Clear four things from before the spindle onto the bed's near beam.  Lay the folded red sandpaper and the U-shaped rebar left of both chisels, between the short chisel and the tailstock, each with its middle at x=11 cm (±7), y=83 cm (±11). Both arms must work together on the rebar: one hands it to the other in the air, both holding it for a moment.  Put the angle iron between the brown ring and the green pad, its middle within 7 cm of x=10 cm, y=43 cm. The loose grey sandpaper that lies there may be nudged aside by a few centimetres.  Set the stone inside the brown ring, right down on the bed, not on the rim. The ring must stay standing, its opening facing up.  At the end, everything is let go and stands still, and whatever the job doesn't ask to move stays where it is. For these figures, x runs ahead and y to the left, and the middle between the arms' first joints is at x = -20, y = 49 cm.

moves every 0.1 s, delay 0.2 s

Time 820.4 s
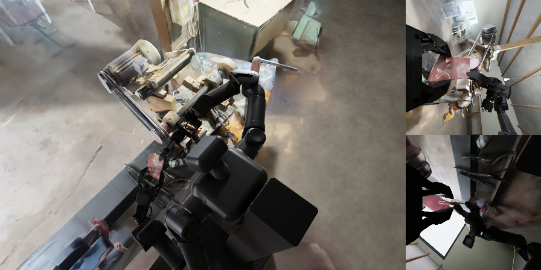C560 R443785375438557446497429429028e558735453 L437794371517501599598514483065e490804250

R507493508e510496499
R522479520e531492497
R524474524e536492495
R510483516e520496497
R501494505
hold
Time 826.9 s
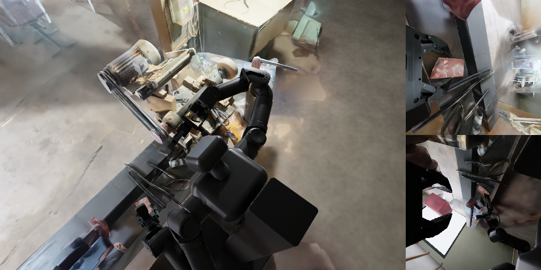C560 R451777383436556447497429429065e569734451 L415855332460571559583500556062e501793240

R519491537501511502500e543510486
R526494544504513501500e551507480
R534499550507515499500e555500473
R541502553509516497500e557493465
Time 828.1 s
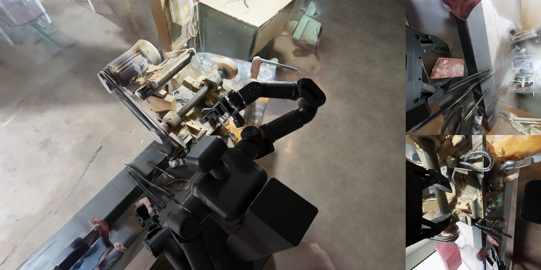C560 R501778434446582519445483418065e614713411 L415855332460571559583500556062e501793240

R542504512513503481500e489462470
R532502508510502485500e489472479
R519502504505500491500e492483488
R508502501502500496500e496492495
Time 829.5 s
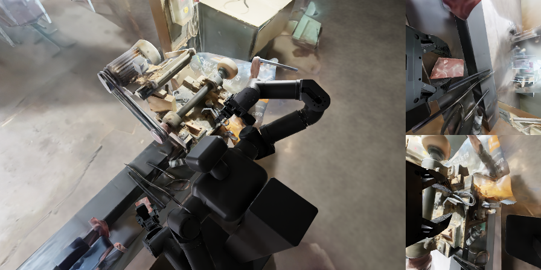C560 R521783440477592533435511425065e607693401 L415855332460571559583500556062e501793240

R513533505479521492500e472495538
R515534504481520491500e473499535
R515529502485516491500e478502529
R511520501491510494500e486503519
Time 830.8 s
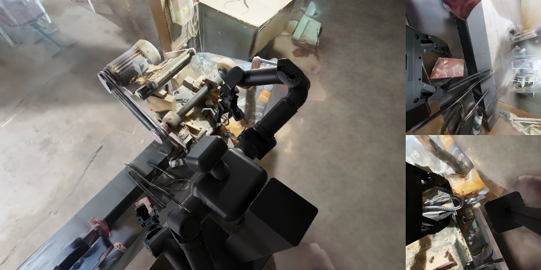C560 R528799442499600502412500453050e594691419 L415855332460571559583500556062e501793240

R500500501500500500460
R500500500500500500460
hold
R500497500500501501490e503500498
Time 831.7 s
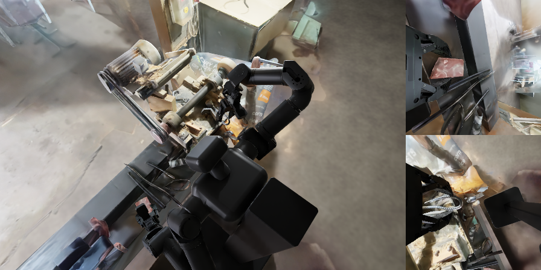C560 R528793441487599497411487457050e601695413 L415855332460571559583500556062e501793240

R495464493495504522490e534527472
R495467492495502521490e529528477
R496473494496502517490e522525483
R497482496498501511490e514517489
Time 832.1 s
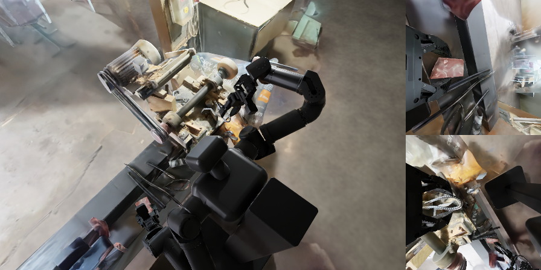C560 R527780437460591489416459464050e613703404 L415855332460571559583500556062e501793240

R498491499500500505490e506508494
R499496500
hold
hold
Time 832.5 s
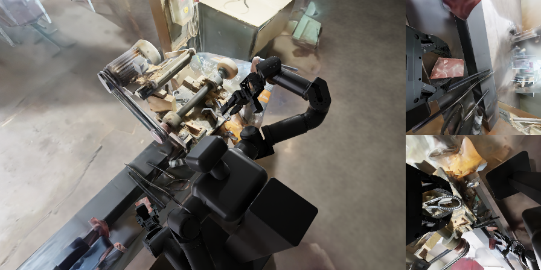C560 R527776436452587488420451465050e617708402 L415855332460571559583500556062e501793240

hold
R489500491496499503490e498500505
R463503465484496508490e492501521
R436504430468493514490e483505542
R423498403455494517490e476514557
R424486395445498516490e471526562
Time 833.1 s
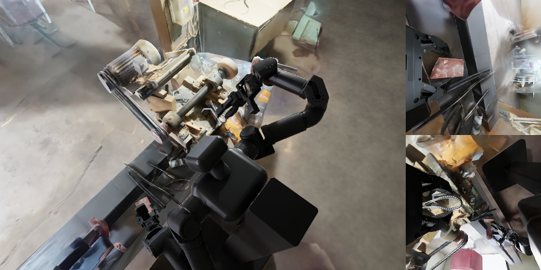C560 R511775422442574467429434476050e614710410 L415855332460571559583500556062e501793240

R434473402439502512490e468538560
R446468423439507506490e470547551
R459471446445510501490e476550537
R472479466456509498490e483544523
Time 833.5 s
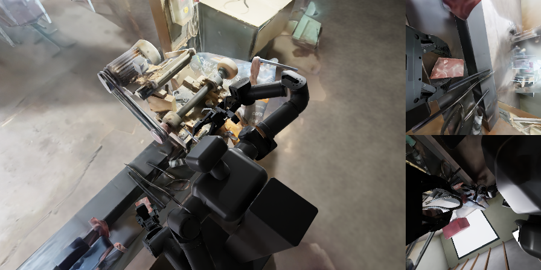C560 R481764387427516433446428542050e604721430 L415855332460571559583500556062e501793240

R486488481473505498490e490530513
R496495490489501499490e496513505
R500498495497499500490
R501498497
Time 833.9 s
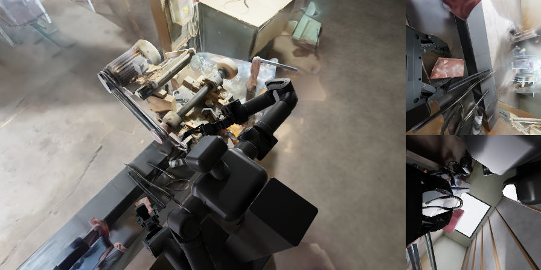C560 R473758379421491440450453573050e598734438 L415855332460571559583500556062e501793240

R501498498
R501497498
R501497498
R501498498
R500499498
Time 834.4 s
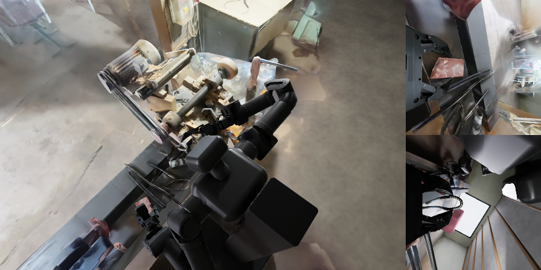C560 R473758378421491439450453573050e598735438 L415855332460571559583500556062e501793240

hold
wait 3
L502487522505505501500e493503501
L514451572518519503500e472511503
L537404617531536506500e447518506
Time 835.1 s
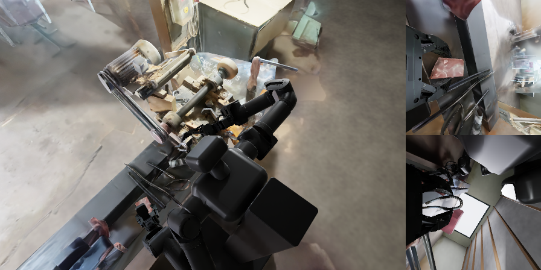C560 R473758378421490439449453573050e598735438 L416854335462569561584499554062e497795241

L527431576520525505500e462513505
L545421564520530507500e454510508
L582396567526544507500e438507510
L587397547525544510500e436503512
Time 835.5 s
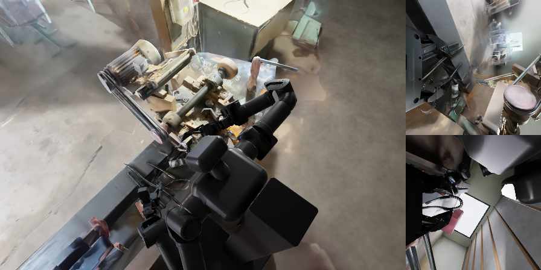C560 R473758378421490439449453573050e598735438 L432822371494541591599492510062e482798243

L558440517514529508500e457499509
L523478504505512503500e481499505
L504495501
hold
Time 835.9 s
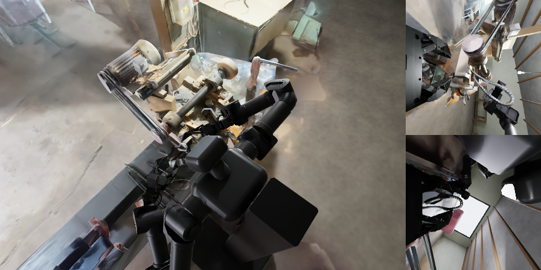C560 R473758378421490439449453573050e598735438 L457793383532519593594504466062e465799245

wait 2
L503495503502502501500e496502504
L509482508507508502500e490508514
L516466512512516505500e482514527
L520455512517522508500e474516539
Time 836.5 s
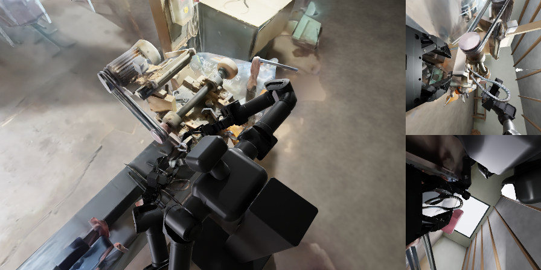C560 R473758378421490439449453573050e598735438 L459790384538516591592506461062e462801249

L524452508519526511500e469514545
L524459502517526513500e467509547
L522466498515524515500e469504545
L516477496512519514500e474500538
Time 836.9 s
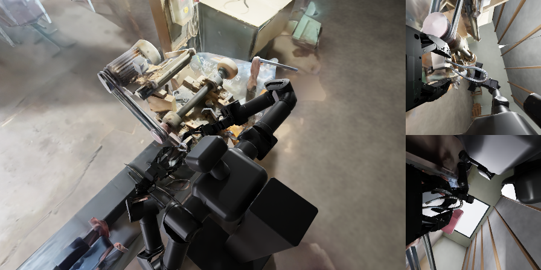C560 R473758378421490439449453573050e598735438 L470773386568503573569530434062e452805263

L509487498508512509500e483499524
L503495501503505503500e493499511
L500499501
hold
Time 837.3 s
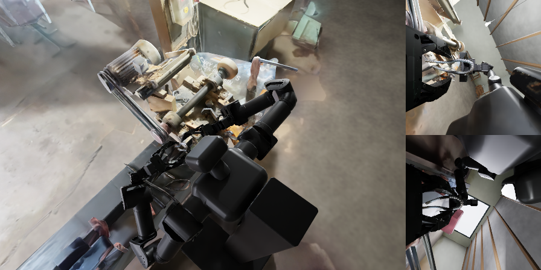C560 R473758378421490439449453573050e598735438 L475767384581505559550547427062e444806274

hold
hold
L500500500500500500460
L500499500500500500460
L500499500500500500460
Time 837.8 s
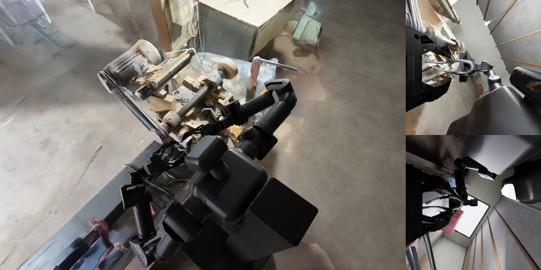C560 R473758378421490439449453573050e598735438 L475767384581505559550547427054e444806274

L500500500500500500460
L500500500500500500460
L500500500500500500460
hold
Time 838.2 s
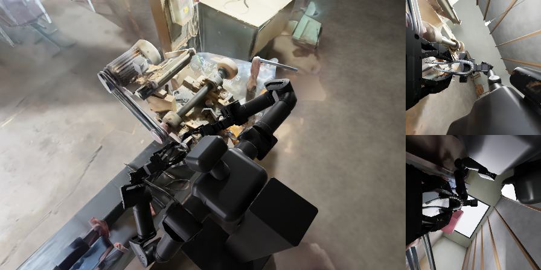C560 R473758378422490439449453572050e598735438 L475767385580505559550547427041e444806274

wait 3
R500499501500500500517
R500499501500500500517
R500500500500500500515
R501502500501500499507
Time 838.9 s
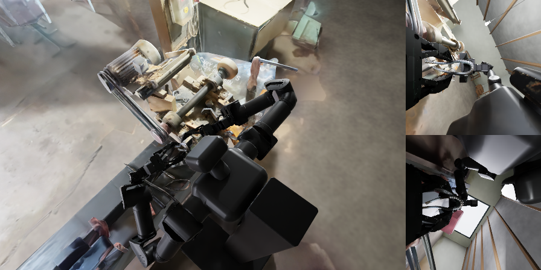C560 R473757378421489439450454573059e598735438 L475767384581506559550546427041e444806274

R501502500
hold
hold
hold
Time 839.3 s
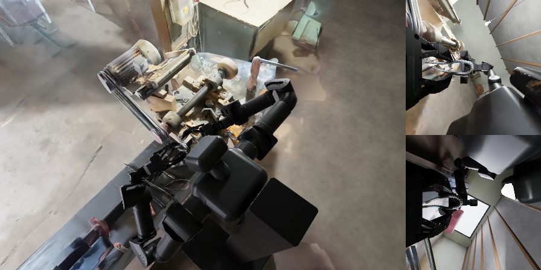C560 R473757378421490439449453573066e598734438 L475767384581506559550546427041e444806274

R502501500505498501500e501497499
R507504502519495503500e504485495
R511508511537491505500e508470489
R514512527551490504500e513460480
R515513549559493502500e518458471
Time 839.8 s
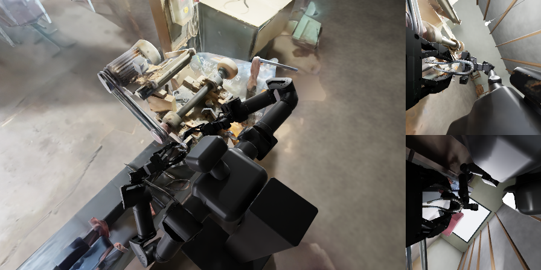C560 R477761378428506431445435552066e600728435 L475767385581505559550546427041e444806274

R515507569561497500500e521461463
R515495579556502498500e521469461
R515486572544505498500e519479464
R510484548528505499500e513489476
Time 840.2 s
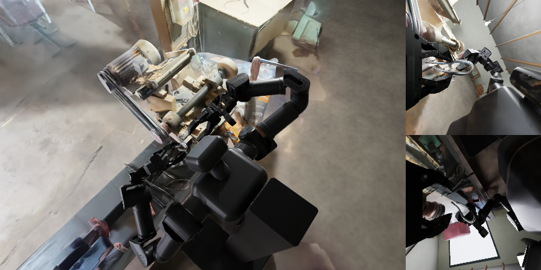C560 R484766402434559454441421483066e606715424 L475767385581505559550546427041e444806274

R504490520511502500500e506496489
R501496505
hold
hold
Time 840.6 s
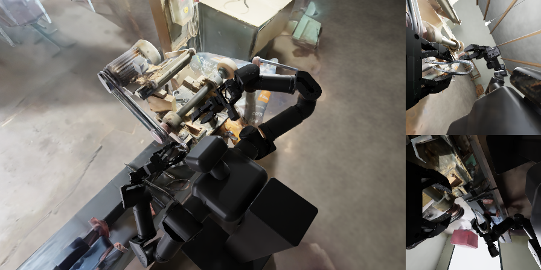C560 R487762414433568472440427467066e610710417 L475767385581505559550546427041e444806274

hold
L498504500500499502490e499499498
L493515501499498507490e494495492
L485531500498497513490e488489486
L477546498497497519490e483482480
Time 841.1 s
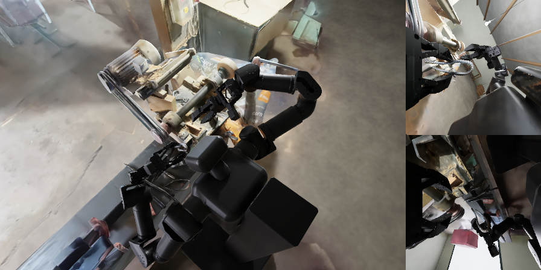C560 R487762414433568472440427467066e610710417 L474769385579509560549549428041e442804272

L470558492495498525490e480476475
L463567484492500529490e478471473
L457573474491502533490e478466472
L451576462489505534490e479461471
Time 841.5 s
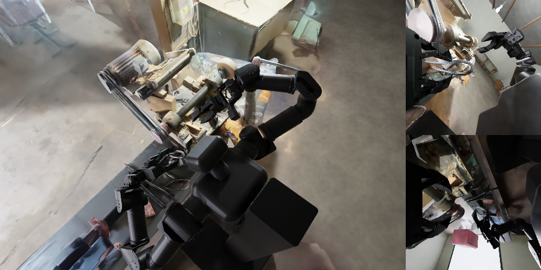C560 R487762414433568472440427467066e610710417 L462792382569540561532559426041e436795263

L447573450486508533490e481458472
L443567441484509532490e484458476
L442557435483511530490e487459479
L446546433483511525490e490462483
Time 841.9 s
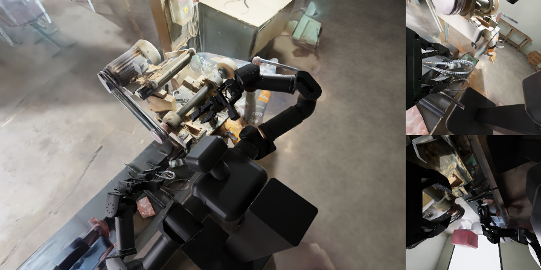C560 R487762414433568472440427467066e610710417 L440823362544579544494551414041e428780252

L453533439484509520490e493467486
L464521451487507514490e496475491
L479511470492504508490e498485495
L490504489497501503490e499494498
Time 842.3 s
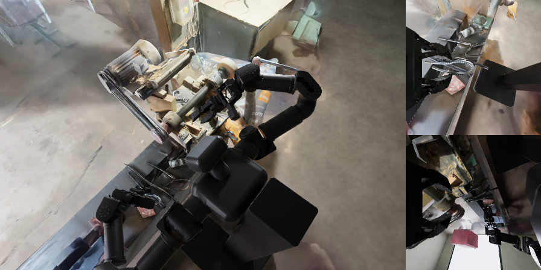C560 R487762414433568472440427467066e610710417 L421838337522596519468526409041e425767246

L497501497
hold
hold
hold
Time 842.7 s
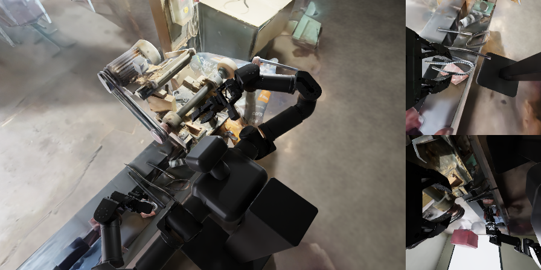C560 R487762414433568472440427467066e610710417 L419839334520597516467522408041e424764246

hold
L494505498500501502490e500501501
L480521491498503505490e499507505
L467540480495507507490e498515510
L463552469491510507490e497519515
L467553461489510506490e497518516
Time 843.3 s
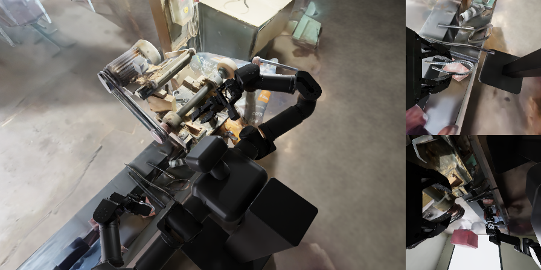C560 R487762414433568472440427467066e610710417 L411848330514598512460517410041e424767248

L475545461489509504490e498515514
L486529472491506502490e498510510
L495511490497503500490e499504505
L499501499
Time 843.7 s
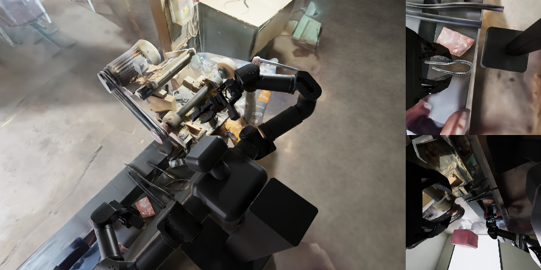C560 R487762414433568472440427467066e610710417 L401866314508600495447500415041e423772252

hold
hold
hold
L499500500499500501522
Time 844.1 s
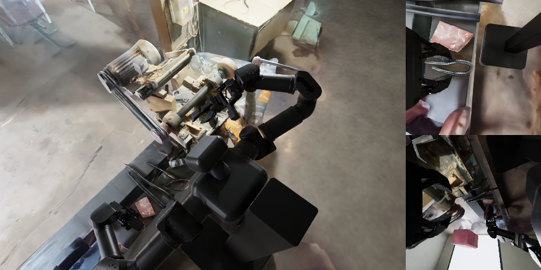C560 R487762414433568472440427467066e610710417 L401867314508600496446501416041e423773253

L499500500499500501522
L500500501500500500520
L501501500500500500509
hold
hold
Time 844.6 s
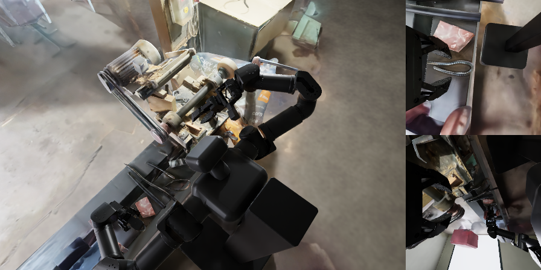C560 R487762414433568472440427467066e610710417 L400866315508600496446500416061e423773253

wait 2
L499493500e499496499
L497473502e496487495
L495452504501499500500e495477492
L494442503e495472489
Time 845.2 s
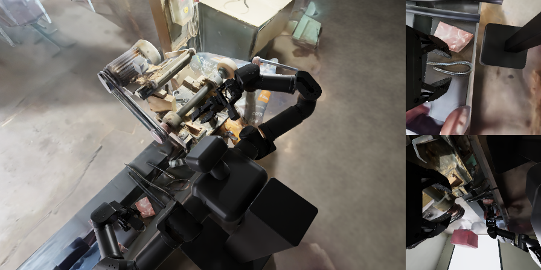C560 R487762414433568472440427467066e610710417 L401862314509599495447500415061e422770252

L497447500e497473490
L499464499e498482493
L499485500e499492498
L499497500
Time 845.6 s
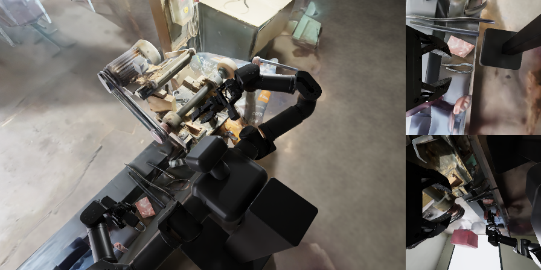C560 R487762414433568472440427467066e610710417 L400842315508600496447501415061e421762249

L500499500
hold
hold
hold
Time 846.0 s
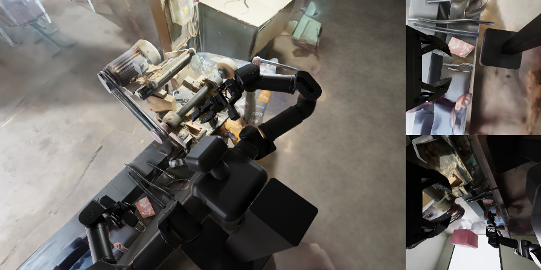C560 R487762414433568472440427467066e610711417 L400841315508600496447500415061e421761248

R502505506502501499500e501502500
R507517524507504495500e502510504
R514530547513507490500e502519509
R519536563517508487500e501526514
R523536571519510485500e498529517
R524532571519511484500e496529518
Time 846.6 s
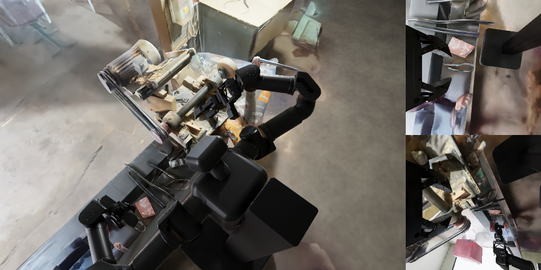C560 R494775433443581492427445460066e610717420 L400841315508600496447501415061e421761248

R521524563517510486500e494525517
R516515548513508489500e493519514
R509507528507505494500e495512509
R501501510503502499500e498506504
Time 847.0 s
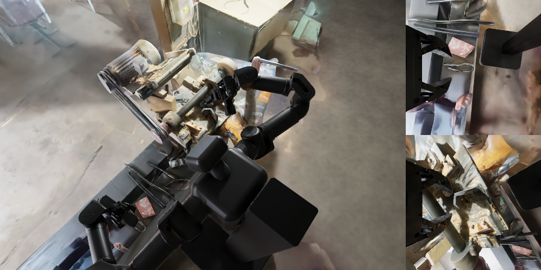C560 R505787461464591522411474463066e609726426 L400841315508600496447501415061e421761248

R499499503
R499499499
hold
hold
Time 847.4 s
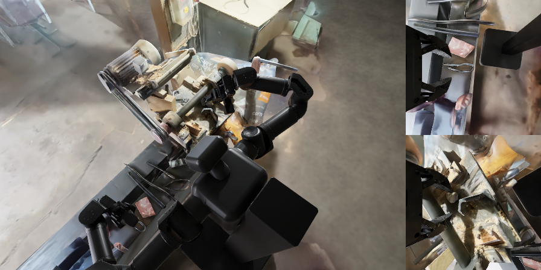C560 R505787463465590525410475464066e607729429 L400841315508600496447501415061e421761248

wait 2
R500511508503501494500e491506511
R501530521509502485500e476517527
R497534518509501485500e472520529
R494519504503499493500e484512516
R496505499
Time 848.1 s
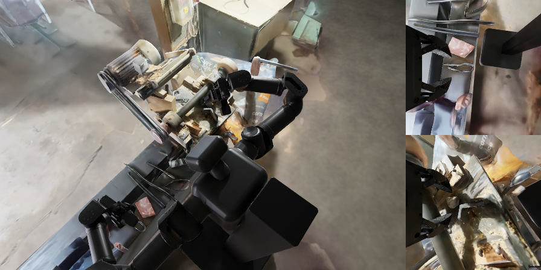C560 R506796470481591536407494465066e603732433 L400841315508600496447501415061e421761248

hold
hold
hold
R500500500500500500460
R500500500500500500460
